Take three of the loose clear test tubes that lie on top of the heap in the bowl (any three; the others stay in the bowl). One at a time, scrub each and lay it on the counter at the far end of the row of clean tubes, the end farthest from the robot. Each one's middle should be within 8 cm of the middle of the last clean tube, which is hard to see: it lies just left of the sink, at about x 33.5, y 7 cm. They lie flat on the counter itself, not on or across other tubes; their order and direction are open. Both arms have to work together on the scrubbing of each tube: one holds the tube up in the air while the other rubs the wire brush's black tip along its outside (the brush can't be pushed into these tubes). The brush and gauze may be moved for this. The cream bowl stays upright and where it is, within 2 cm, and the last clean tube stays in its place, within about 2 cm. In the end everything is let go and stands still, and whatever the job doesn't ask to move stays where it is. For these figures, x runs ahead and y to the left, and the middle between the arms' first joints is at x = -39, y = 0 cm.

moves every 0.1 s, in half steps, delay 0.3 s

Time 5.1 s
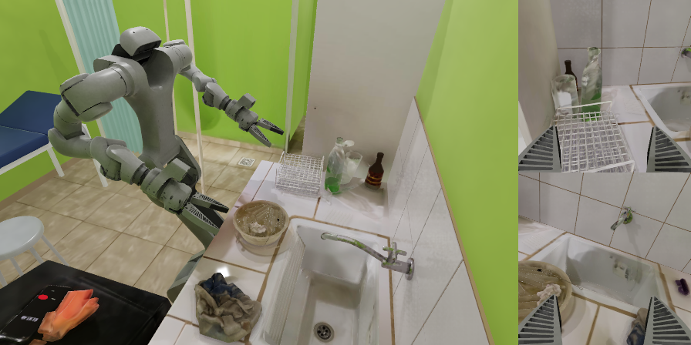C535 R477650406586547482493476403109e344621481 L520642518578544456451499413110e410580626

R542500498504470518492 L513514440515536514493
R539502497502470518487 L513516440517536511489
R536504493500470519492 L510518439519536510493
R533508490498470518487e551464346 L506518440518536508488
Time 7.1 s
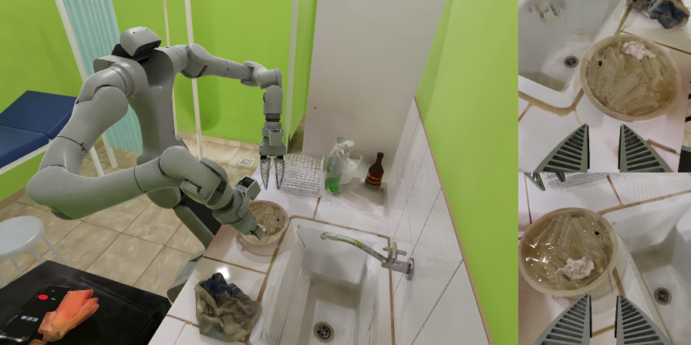C535 R500666408529587539581499441029e395609380 L514668468499587450400497496036e495583589

R528482488494492496491 L498500475501508497492
R517496494497492499491 L493508481504508499492e516466473
R512502498498490501500 L493506479504508499500e517460471
R514500497496492501500e518478491 L509492478501506496500
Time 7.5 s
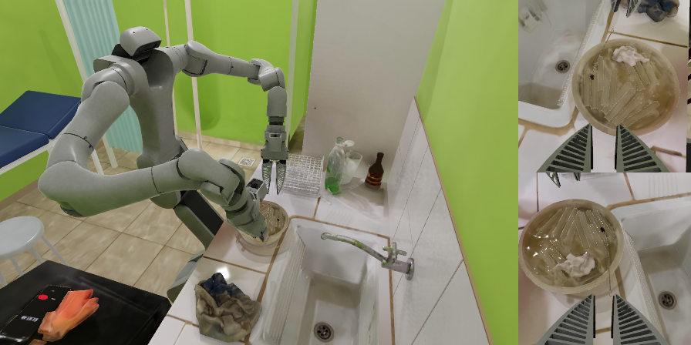C535 R503668408522590538587500450019e402606378 L514668462496589455400500509027e503578577

R512496498497494499500 L504496482499506498500
R517488494497496497500 L497502486500506500500
R509496497498496501500 L498502488e507476483
R506500500498494501500e510478492 L498502488502504499500e508472482
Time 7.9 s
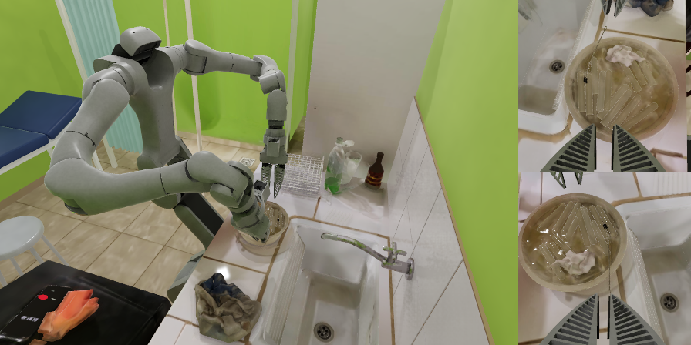C535 R504670409518591538590501456012e406603378 L512670459494591458401500514020e505573572

R509498497e509474488 L507494485
R516488490 L504496488499504498500
R511490494 L501500496
R504496499 Le501488496
